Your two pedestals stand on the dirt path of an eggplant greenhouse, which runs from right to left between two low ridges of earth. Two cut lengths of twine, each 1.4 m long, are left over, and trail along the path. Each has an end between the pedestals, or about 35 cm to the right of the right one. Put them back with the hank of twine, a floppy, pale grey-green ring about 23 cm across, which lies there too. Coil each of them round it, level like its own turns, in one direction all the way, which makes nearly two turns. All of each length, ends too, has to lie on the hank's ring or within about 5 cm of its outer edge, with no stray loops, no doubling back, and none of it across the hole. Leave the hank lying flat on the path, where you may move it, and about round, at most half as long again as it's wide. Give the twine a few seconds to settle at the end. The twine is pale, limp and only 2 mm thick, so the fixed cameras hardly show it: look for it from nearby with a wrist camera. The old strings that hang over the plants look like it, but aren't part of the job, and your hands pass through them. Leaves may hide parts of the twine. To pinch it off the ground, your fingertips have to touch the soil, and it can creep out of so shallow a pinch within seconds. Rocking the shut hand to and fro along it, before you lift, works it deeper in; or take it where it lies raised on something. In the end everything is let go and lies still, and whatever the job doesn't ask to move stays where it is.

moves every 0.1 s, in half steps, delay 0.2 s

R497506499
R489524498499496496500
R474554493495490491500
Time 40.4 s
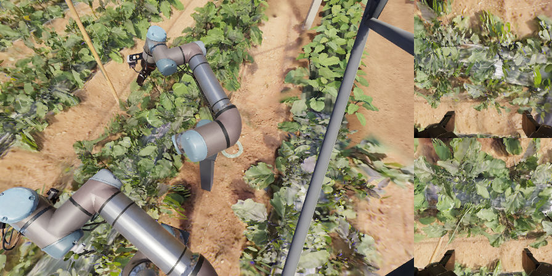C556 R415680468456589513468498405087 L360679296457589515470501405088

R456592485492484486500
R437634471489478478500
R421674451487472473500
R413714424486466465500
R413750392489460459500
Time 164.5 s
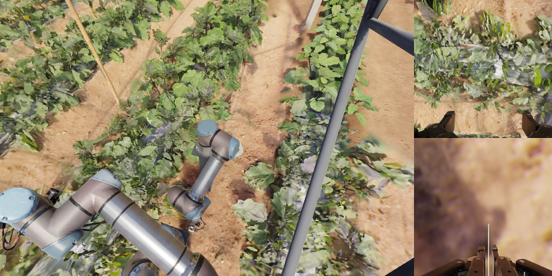C556 R471957343489599503570510430011 L360679296457589515470501405088

R500506500
R500506500
R500504500
R500504500
R498504501
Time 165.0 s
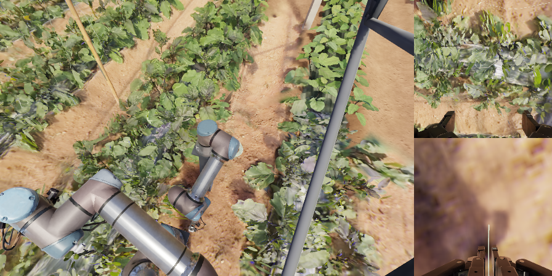C556 R471959343489599503570510430011 L360679296457589515470501405088

R498504501
R498504501
R500504500
R500504500
R500504500
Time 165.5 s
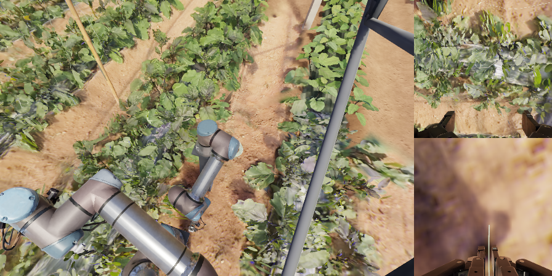C556 R471960343489599503570510430011 L360679296457589515470501405088

R500504500
R500504500
R500504500
R500506500
R497506499
R497508497
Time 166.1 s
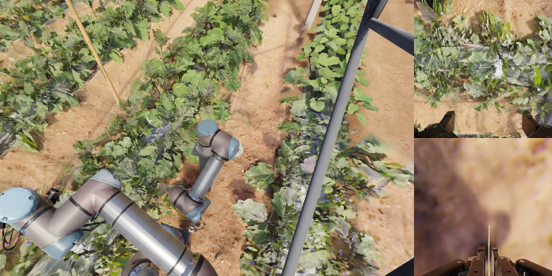C556 R471960343489599503570510430011 L360679296457589515470501405088

R500500500
hold
R498490494
R498490494
R499490496
R498492494
R498494494
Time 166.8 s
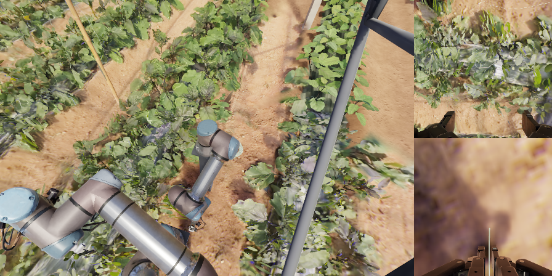C556 R472960344490599504570510430011 L360679296457589515470501405088

R498496494
R499498496
hold
hold
hold
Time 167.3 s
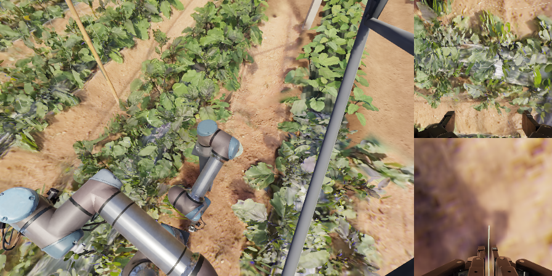C556 R471959343489599503570510430011 L360679296457589515470501405088

hold
R500504500
R498506501
R499508503
R502508506
R502508506
R502508506
R502506506
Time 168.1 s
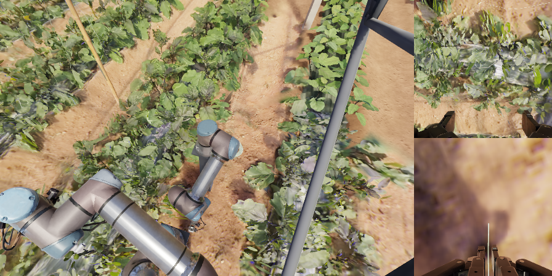C556 R471959343489599503570510430011 L360679296457589515470501405088

R502506506
R502504506
R502504506
R501502504
R501502504
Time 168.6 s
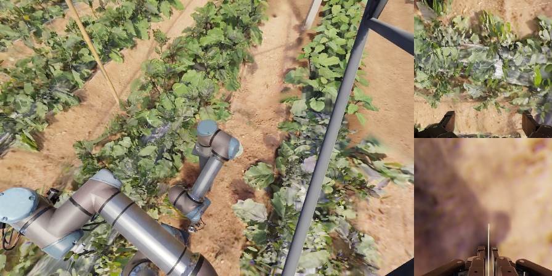C556 R471960343489599503570510430011 L360679296457589515470501405088

R501502504
R501502504
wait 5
R501502502500500500489
R501502502500500500489
R500502500500500500489
hold
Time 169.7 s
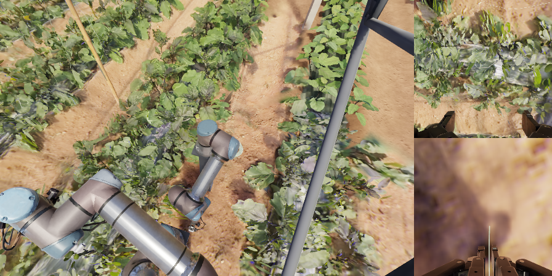C556 R471960343489599503570510430011 L360679296457589515470501405088

R502496499500500500495
R500500500
R500500500
hold
hold
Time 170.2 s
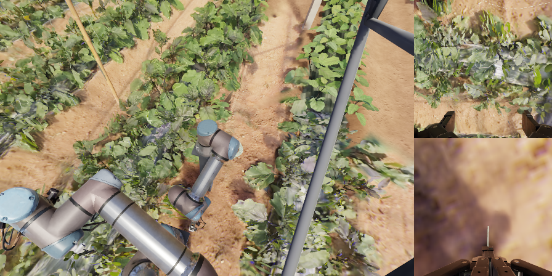C556 R471960344489599504570510430001 L360679296457589515470501405088

hold
hold
hold
hold
hold
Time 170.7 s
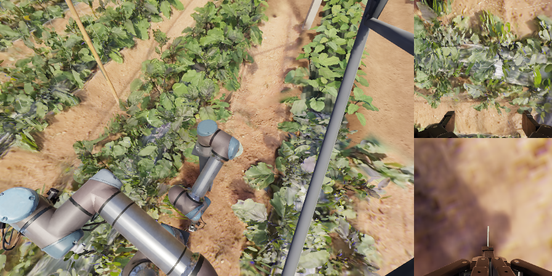C556 R471960344489599504570510430001 L360679296457589515470501405088

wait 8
R504494505507502497499
R510486509514504497499
R518480514517504493499
R525476516516506492499
R531474520515506490499
R529476519513506490499
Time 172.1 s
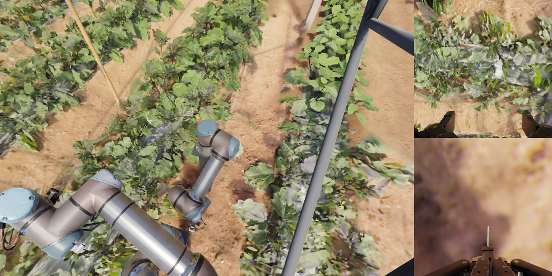C556 R473959345491599508570512429001 L360679296457589515470501405088

R531480520509504490499
R534484521506504489499
R537486522506504489499
R539488523504504488499
R539488523504504488499
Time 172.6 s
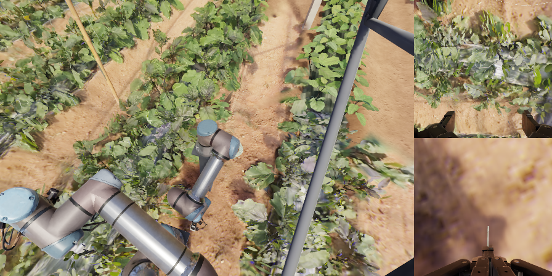C556 R477956349496599515568513428001 L360679296457589515470501405088

R539488523504504488499
R539490523505504490499
R539490523503504490499
R539492523503502490499
R542494525503502490499
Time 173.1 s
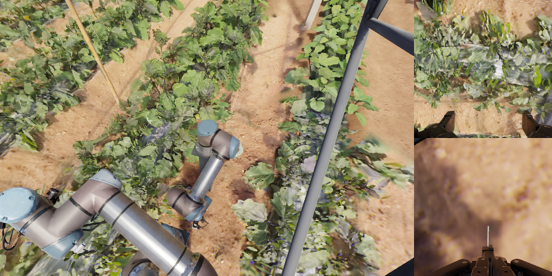C556 R484954353503598517568511427001 L360679296457589515470501405088

R542494525503502490499
R542494525503502492499
R542494525503502492499
R540494525503502492499
R540496525502500493499
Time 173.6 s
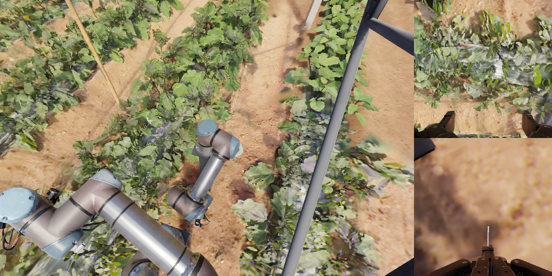C556 R490953356508598519567509426001 L360679296457589515470501405088

R541496527502500493499
R543498528502498495499
R544498530502498495499
R544498530504498494499
R544498530504498494499
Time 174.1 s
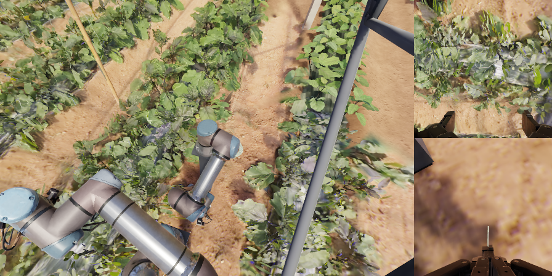C556 R496952360511597520567507426001 L360679296457589515470501405088

R544498530504500494499
R544500530504500494499
R544500530
R542500531503498497499
R542500531503496497499
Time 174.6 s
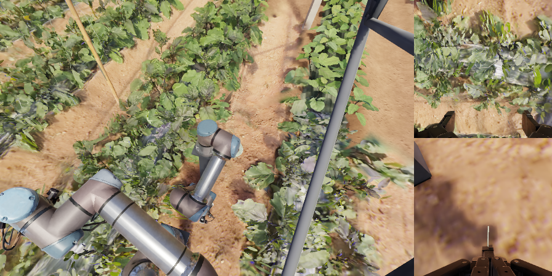C556 R502952364514597522568507427001 L360679296457589515470501405088

R540498532504496499499
R541498533504496499499
R541498533506496498499
R543498533506496498499
R540498532506496498499
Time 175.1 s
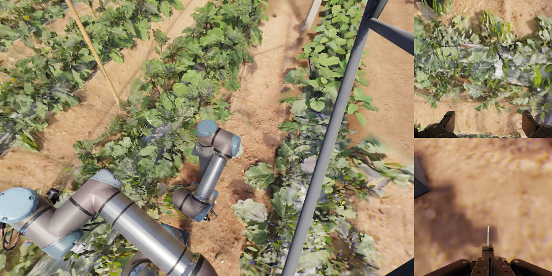C556 R508952369515596524569507428001 L360679296457589515470501405088

R541500533506494498499
R539500534504494500499
R540500536504494500499
R540498536504492500499
R538498537504492500499
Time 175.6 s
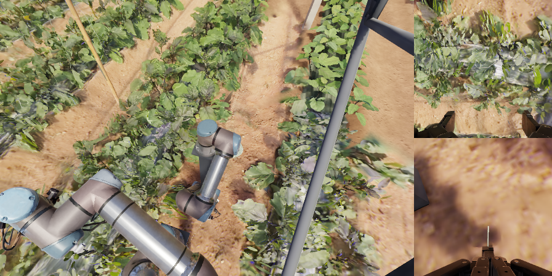C556 R514951373515595527571508430001 L360679296457589515470501405088

R538498537506492500499
R538498537507492502499
R537498535507494502499
R536500537507492502499
R536500537505492502499
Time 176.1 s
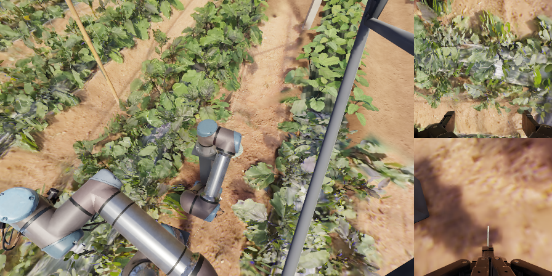C556 R519951378513595530574510433001 L360679296457589515470501405088

R534500538505492502499
R535498540506490504499
R533498541506490504499
R533498541506490504499
R533498541508490503499
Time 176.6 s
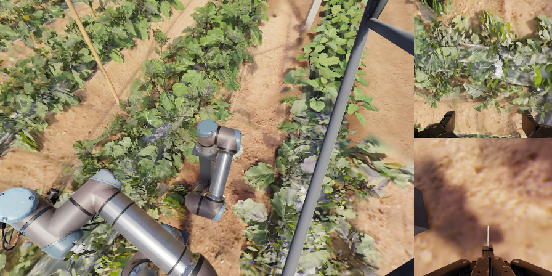C556 R524951383511594533576513437001 L360679296457589515470501405088

R532500539508490503499
R531500542506490504499
R531500542506490504499
R529500542506490504499
R530498544506490504499
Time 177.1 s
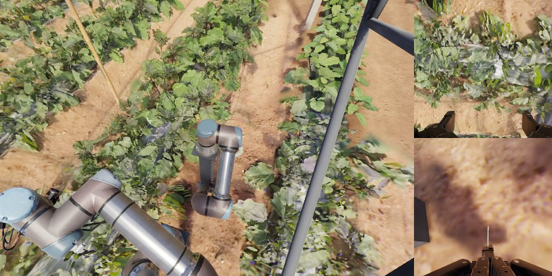C556 R529951389507593536579517442001 L360679296457589515470501405088

R530498544506490504499
R530498544506490504499
R528498545506490504499
R527498543506490504499
R526498544504490505499
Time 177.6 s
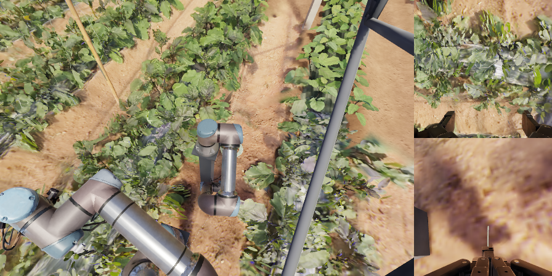C556 R534950395503592539582520446001 L360679296457589515470501405088

R526498544504490505499
R525498542502488506499
R524498544502488506499
R524498544503488507499
R524498544505488507499
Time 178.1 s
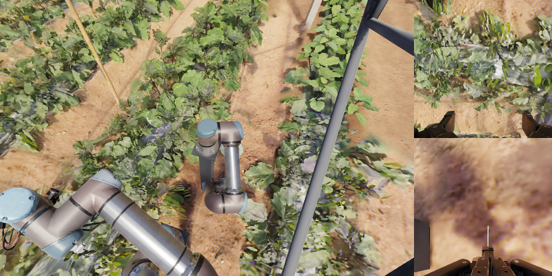C556 R538950401498591541584524451001 L360679296457589515470501405088

R524498544505490507499
R522498541504490505499
R522498539502490506499
R522498539501490504499
R522498539501490504499
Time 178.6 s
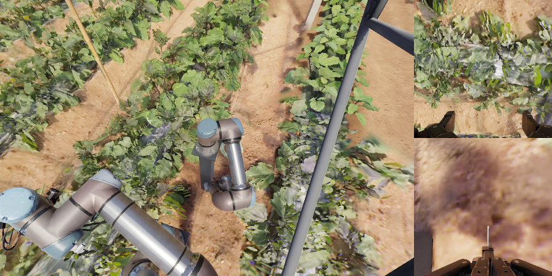C556 R541950408493590543586528457001 L360679296457589515470501405088

R520498541501492504499
R520498541501492504499
R521498543501492504499
R521498543501492504499
R520498541501492504499
